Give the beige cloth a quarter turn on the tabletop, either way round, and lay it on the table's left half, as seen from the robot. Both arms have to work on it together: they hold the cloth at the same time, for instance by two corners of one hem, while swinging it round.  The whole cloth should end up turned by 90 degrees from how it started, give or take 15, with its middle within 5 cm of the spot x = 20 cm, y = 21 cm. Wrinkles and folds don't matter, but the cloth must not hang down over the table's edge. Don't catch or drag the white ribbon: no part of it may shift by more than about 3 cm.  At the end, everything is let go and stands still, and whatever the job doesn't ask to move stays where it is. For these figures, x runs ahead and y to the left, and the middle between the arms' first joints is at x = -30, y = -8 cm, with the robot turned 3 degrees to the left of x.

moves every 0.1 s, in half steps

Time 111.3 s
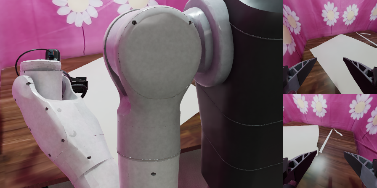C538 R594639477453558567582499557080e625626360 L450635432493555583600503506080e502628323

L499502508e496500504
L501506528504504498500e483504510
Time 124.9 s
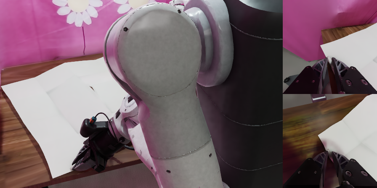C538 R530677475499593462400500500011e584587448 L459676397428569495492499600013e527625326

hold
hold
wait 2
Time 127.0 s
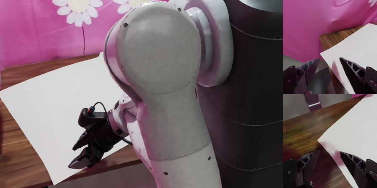C538 R529667476495592462401500513065e589583450 L459666397428569503505500600065e527623321

R508472517502506502520 L500478498502506500520e523488494
R504498502500500500508 L502502496500498498508
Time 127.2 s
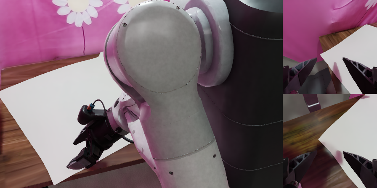C538 R530665477494593463401499514078e591582451 L459665397428569504506500600078e529622321

hold
hold
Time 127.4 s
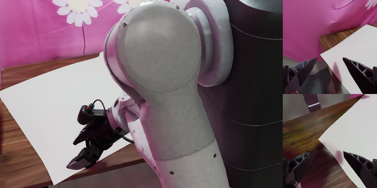C538 R530665477494593463401499514079e591582451 L459665397428569504506500600078e529622321

hold
hold
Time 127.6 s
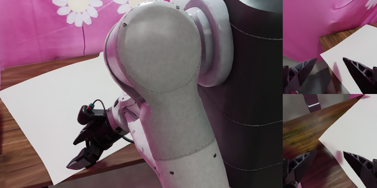C538 R530665477494593463401499514079e591582451 L459665397428569504506500600078e529622321

hold
hold
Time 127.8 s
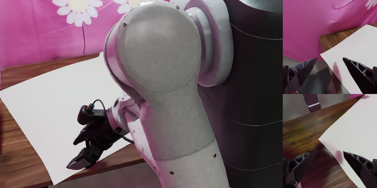C538 R530665477494593463401499514079e591582451 L459665397428569504506500600078e529622321

hold
hold
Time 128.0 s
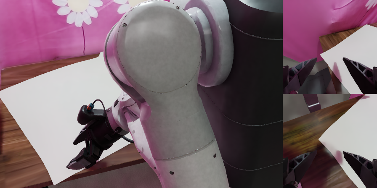C538 R530665477494593463401499514079e591582451 L459665397428569504506500600078e529622321

hold
hold
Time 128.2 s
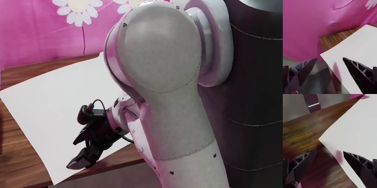C538 R530665477494593463401499514079e591582451 L459665397428569504506500600078e529622321

hold
hold
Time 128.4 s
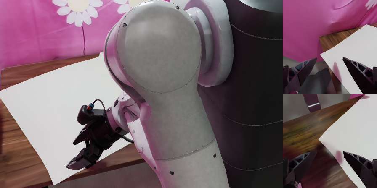C538 R530665477494593463401499514079e591582451 L459665397428569504506500600078e529622321

done
